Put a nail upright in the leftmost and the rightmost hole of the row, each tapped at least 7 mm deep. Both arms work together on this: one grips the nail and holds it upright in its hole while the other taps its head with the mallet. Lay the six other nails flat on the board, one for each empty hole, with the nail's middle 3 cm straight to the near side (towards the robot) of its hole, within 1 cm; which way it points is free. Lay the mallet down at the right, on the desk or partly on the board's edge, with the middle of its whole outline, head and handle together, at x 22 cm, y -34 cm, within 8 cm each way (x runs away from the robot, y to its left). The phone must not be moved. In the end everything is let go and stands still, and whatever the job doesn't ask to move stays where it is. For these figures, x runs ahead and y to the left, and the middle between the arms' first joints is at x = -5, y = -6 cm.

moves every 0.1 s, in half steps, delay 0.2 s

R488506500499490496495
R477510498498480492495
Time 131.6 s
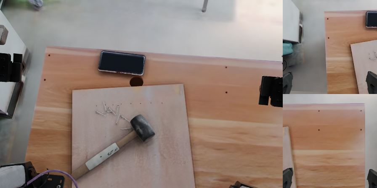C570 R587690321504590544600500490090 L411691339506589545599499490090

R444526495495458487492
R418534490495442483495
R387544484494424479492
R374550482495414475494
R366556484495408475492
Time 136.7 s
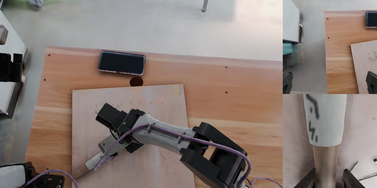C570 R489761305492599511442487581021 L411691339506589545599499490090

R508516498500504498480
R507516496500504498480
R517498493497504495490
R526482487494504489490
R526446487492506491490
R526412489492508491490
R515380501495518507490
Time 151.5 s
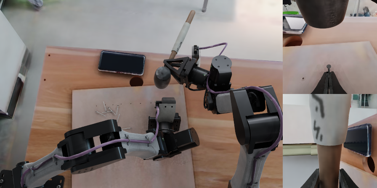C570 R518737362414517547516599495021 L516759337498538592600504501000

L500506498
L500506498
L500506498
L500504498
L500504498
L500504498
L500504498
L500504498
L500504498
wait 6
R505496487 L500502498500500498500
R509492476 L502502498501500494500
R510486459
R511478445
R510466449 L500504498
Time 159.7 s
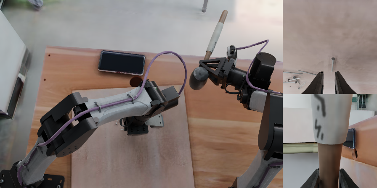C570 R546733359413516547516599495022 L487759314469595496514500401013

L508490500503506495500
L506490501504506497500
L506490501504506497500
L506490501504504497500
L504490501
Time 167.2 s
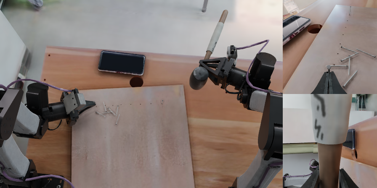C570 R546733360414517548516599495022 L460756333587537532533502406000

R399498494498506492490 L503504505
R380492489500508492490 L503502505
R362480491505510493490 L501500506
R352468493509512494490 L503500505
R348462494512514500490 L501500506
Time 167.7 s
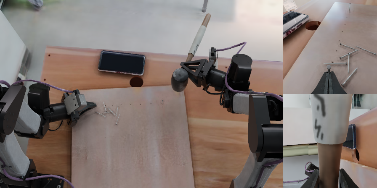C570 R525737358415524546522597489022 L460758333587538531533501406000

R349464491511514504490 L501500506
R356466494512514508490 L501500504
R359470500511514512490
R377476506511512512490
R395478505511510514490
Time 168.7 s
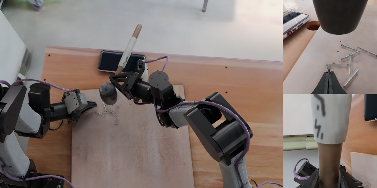C570 R474740349413522543520598491022 L460758334587538531534500406000

R494474511512504508490
R494468511512504508490
R494468511512504508490
R494470509512504508490
R494470509512504508490
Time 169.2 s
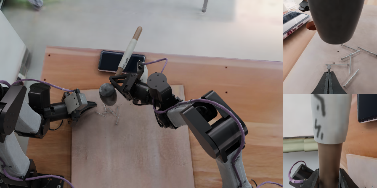C570 R474741349413522544520597491022 L460758334587538531534500406000

R494474509509504506490
R495482505507502505490
R496492501
hold
hold
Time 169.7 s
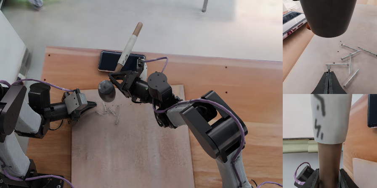C570 R474738351413517547517598496022 L460758334587538531534500406000

R500506498
R502506498
R502504498
R502504498
R502504500
R502504498
R502504498
R502504500
R502504500
R502504498
R502504498
R502504500
R500504498
R502504500
R502504500 L500508498496500501500
R502504500 L499514496494500499500
R502504500 L501518494492500500500
L500522490490500500500
L500518492492500500500
L501514494494500499500
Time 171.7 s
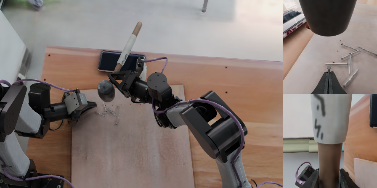C570 R473738351413517547517598496022 L460758333587539531534499406000

L501512494494500499500
L501512494494500499500
L501512494492500500500
L501512494492500500500
L501510494494500499500
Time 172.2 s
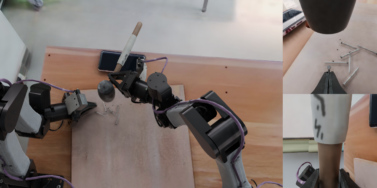C570 R474738351413517547517598495022 L460759333587539531534499406000

L501508494
L501508494
L499508494
L499508494
L499508494
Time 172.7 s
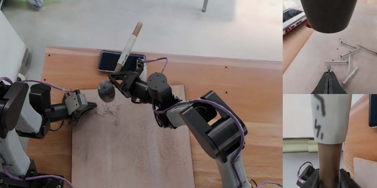C570 R474738351413517547517598495022 L460759333587538531534499406000

L499508494
R487496495 L498506498498500500500
R476490491 L496502501500498500500
R460484485 L496502501
R450476484 L496502501
R453468491 L496502501
R463462499505502503490 L496502501
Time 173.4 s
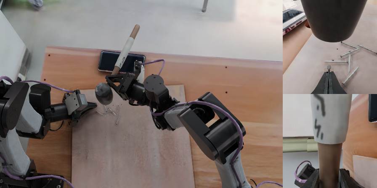C570 R470739347413520545519598494022 L460759333587538531534499406000

R482524514505506505490 L496504501
R495586524505506505490 L496504501
R495522517505506505490 L498504500
R493428505 L498506500
R501482506501504496490
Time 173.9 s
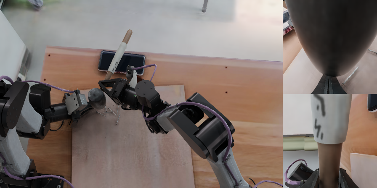C570 R465745347412516545515599495022 L460760333587538531535498406000

R505546513504504497490
R499502506506502501490 L502502498
R496436499 L504504497
R498482502503502495490 L504502497
R504546509505502497490
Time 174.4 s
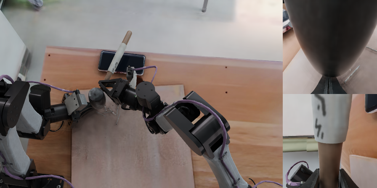C570 R465744347413519546517598492022 L460760333587538532535498406000

R499500504508500500490 L502504498500502500500
R495434497 L504506497
R498480500503500495490 L504502499
R502546508505502497490 L504502499
R497502505508500500490 L502504500
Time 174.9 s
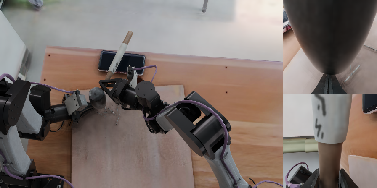C570 R466743348413518546517598493022 L460760333587538532535499406000

R493436497 L502506498
R498480500503500495490 L504502499
R502546508505502497490 L504502497
R496500503506500501490 L502504498
R495434497 L502504498
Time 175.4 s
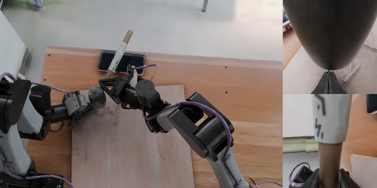C570 R466744348413517547517598494022 L460761333587538532535499406000

R498480500503500495490
R501546506505500497490
R496494503508500500490
R493420497
R495406495503500495490
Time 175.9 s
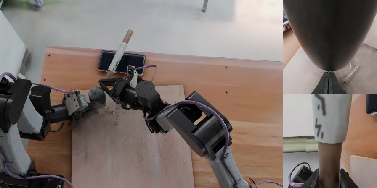C570 R466746348413516547515599494022 L460761333587538532535499406000

R493412495506500499490
R494440499511500502490
R496478501
R498486500
R496480501
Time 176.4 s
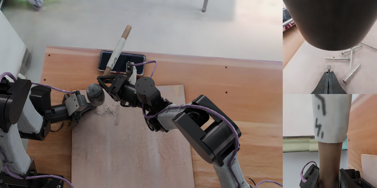C570 R465738347414519546518598493022 L460761333587538532535499406000

R496476501506500501490
R496472501507500503490
R496472503505500503490
R496474503505500505490
R498482502
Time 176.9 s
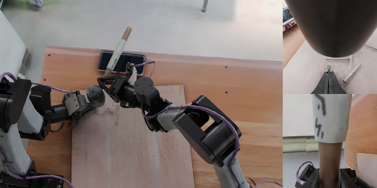C570 R465737347414520547519598494022 L460761333587538532535499406000

R498492502
R498494502
R498494502
R498494502
R498494502
R498494502
R498496502
R498496502
hold
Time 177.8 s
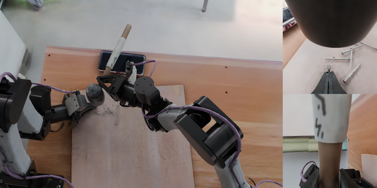C570 R465735347414518547518598495022 L460761333587538532535499406000

hold
hold
hold
R500504500
R500504500
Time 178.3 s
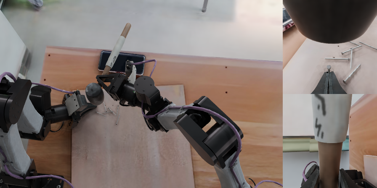C570 R465734347413517547517598496022 L460761333587538532535498406002

R502502500 L502500500498502500518
R502502500497500496490 L502500500498502500518
R508504500496502493490 L502498500500502502513
R514508499496504489490 L496500509
R538516495493510477490 L486496493493498504500
R561524488493514467490 L480492480483498505500
R596538469490520449490 L471464475482498504500
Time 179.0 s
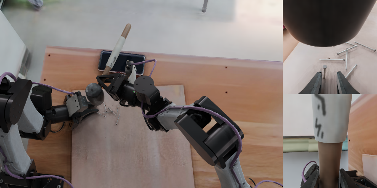C570 R465735347414520547520598494022 L461761332588538528532497405018

R622558455483522436490 L463436477484496501500
R651568441478522421490 L473434489482490504500
R672572431472522412490 L488450492472486504500
R684570422469518408490 L505486493445476513500
R689572413465514407490 L511508494422464520500
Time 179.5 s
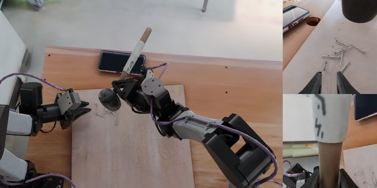C570 R487732339432547556549586486022 L456752329584546528538486409018

R689574405459508406490 L518510498413454532495
R692576398453504405490 L518506500408444541495
R689572395447498407490 L519500502414440550500
R686554398445494411490 L515498505421436555500
R676536403447488419490 L513498505433432562500
